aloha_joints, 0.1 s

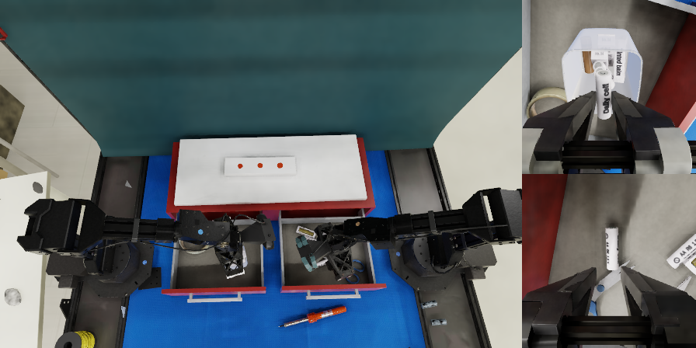R joints -5 -3 41 16 45 -32, -14 -159 65, -17 15 -97, 95 30 -12, 22. L joints 1 3 19 -1 68 -13, 5 115 123, 0 0 -100, -97 -26 0, 13. Camera -158 30 1012, 41 0 -91, -2 -100 0
[0.025, 0.055, 0.338, -0.015, 1.179, -0.223, 0.20, -0.083, -0.058, 0.715, 0.279, 0.792, -0.560, 0.36]

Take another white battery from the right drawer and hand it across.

[0.026, 0.064, 0.347, -0.017, 1.161, -0.223, 0.11, -0.090, -0.042, 0.726, 0.288, 0.765, -0.578, 0.35]
